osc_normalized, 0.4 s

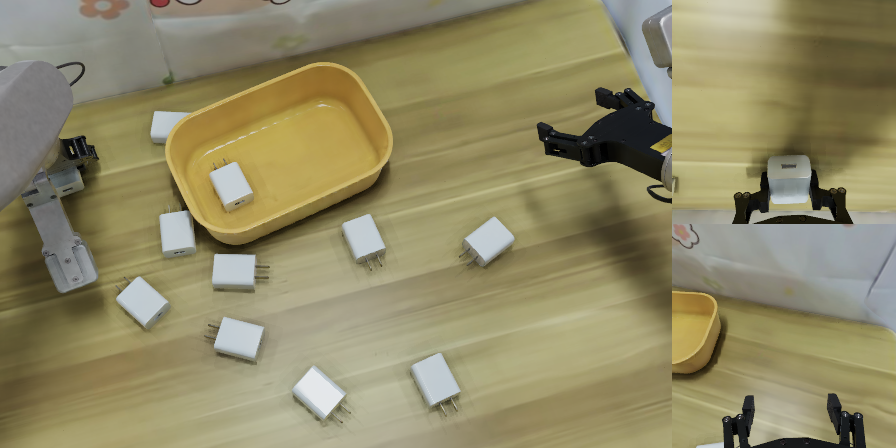R 461 -320 147, 79 25 -56, 29 -96 -1, 70. L 627 229 18, 34 4 -94, -12 99 0, 36. Camera 119 36 842, 39 -11 -92, -28 -96 0

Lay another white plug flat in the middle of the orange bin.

[0.000, 0.000, 0.000, 0.000, 0.000, 0.000, -1.00, -0.007, -0.003, 0.059, 0.000, 0.000, 0.000, 1.00]
